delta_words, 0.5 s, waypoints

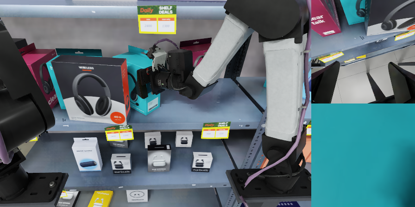R -41 326 624, -73 20 66, 67 0 74, 86. L -359 224 414, 23 51 83, 96 0 -27, 86. Camera 424, 1 55 84, 100 -1 0

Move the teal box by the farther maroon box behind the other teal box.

R right 8 down 48 near 8 tipaway 5 tipleft 6 open 1 L right 0 open 1
